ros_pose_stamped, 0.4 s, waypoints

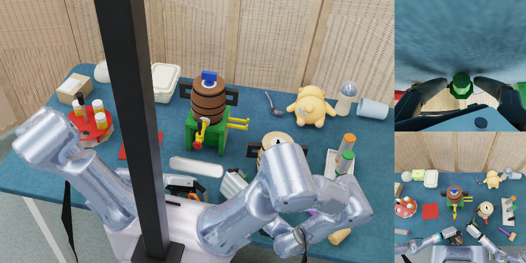R 323 -130 12, 75 -24 -61, 30 95 0, 33, tips 3 72 132, 5 127 139, -7 87 84, -25 86 81, -44 91 80. L 190 -5 31, -58 -60 -56, 74 -67 -5, 68, tips -1 51 138, 0 138 146, 11 83 87, 29 84 82, 48 90 80. Camera -438 -171 1050, 67 17 -72, 24 -97 0
right_pose: {position: {x: 0.3228, y: -0.1296, z: 0.0117}, orientation: {x: 0.137, y: 0.887, z: -0.066, w: 0.435}}
right_gripper: {position: 0.0329}
right_thumb: {thumb_x: 0.0031, thumb_y: 0.0717, thumb_z: 0.1317}
right_index: {index_x: 0.0051, index_y: 0.1273, index_z: 0.1389}
right_middle: {middle_x: -0.0069, middle_y: 0.0868, middle_z: 0.0837}
right_ring: {ring_x: -0.0251, ring_y: 0.0863, ring_z: 0.0808}
right_little: {little_x: -0.0443, little_y: 0.0910, little_z: 0.0801}
left_pose: {position: {x: 0.1902, y: -0.0055, z: 0.0308}, orientation: {x: 0.803, y: 0.367, z: -0.437, w: 0.171}}
left_gripper: {position: 0.0677}
left_thumb: {thumb_x: -0.0008, thumb_y: 0.0511, thumb_z: 0.1377}
left_index: {index_x: -0.0001, index_y: 0.1378, index_z: 0.1461}
left_middle: {middle_x: 0.0111, middle_y: 0.0826, middle_z: 0.0869}
left_ring: {ring_x: 0.0290, ring_y: 0.0836, ring_z: 0.0823}
left_little: {little_x: 0.0478, little_y: 0.0896, little_z: 0.0800}

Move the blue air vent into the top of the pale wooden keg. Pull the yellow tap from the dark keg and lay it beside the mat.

right_pose: {position: {x: 0.3024, y: -0.1192, z: 0.0391}, orientation: {x: 0.143, y: 0.897, z: -0.074, w: 0.411}}
right_gripper: {position: 0.0722}
right_thumb: {thumb_x: 0.0034, thumb_y: 0.0651, thumb_z: 0.1328}
right_index: {index_x: 0.0051, index_y: 0.1347, index_z: 0.1403}
left_pose: {position: {x: 0.2142, y: 0.0171, z: 0.0539}, orientation: {x: 0.788, y: 0.384, z: -0.451, w: 0.170}}
left_gripper: {position: 0.0473}
left_thumb: {thumb_x: -0.0007, thumb_y: 0.0533, thumb_z: 0.1377}
left_index: {index_x: 0.0001, index_y: 0.1358, index_z: 0.1460}
